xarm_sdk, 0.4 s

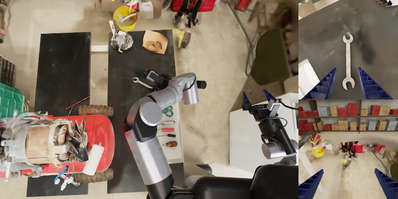R 442 -217 139, 96 15 -25, 15 -99 -2, 103. L 477 293 71, 28 59 -76, 89 -45 -1, 47. Camera 195 291 1008, 21 1 -98, 4 -100 0
right.set_servo_cartesian([442.3, -216.6, 138.7, -175.7, -75.7, 4.6])
right.set_gripper_position(850)
left.set_servo_cartesian([476.8, 292.7, 71.0, -178.9, -40.5, 62.8])
left.set_gripper_position(390)

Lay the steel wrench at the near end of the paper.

left.set_servo_cartesian([480.6, 296.7, 69.7, -178.8, -40.5, 62.7])
left.set_gripper_position(398)
